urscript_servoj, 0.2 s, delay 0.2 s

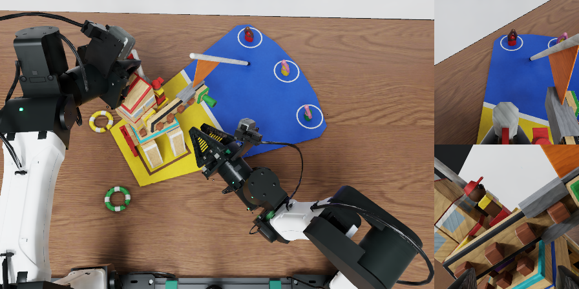R joints 47 102 27 80 6 47, 313 55 188, 75 65 9, 50 -48 -72, 45. L joints 3 80 76 -32 38 27, 397 177 306, 67 -56 -48, -65 -76 -2, 8. Camera 15 40 893, 36 -3 -93, 0 -100 3
servoj([0.8215, 1.7865, 0.4711, 1.4024, 0.0969, 0.8138]) # right
rq_move(142) # right
servoj([0.0565, 1.4026, 1.3191, -0.5641, 0.6595, 0.4641]) # left
rq_move(235) # left

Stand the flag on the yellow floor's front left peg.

rq_move(140) # right
servoj([0.0579, 1.4196, 1.3281, -0.5630, 0.6721, 0.4606]) # left
rq_move(255) # left
